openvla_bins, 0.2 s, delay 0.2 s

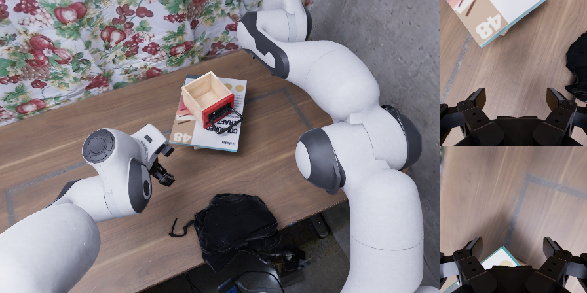R 145 -271 1123, -4 41 91, 66 70 -28, 81. L -170 59 965, 19 18 96, 71 66 -26, 81. Camera 1043, 0 -49 -87

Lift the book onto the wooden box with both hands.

128 128 128 128 128 128 243 128 128 127 128 128 128 242
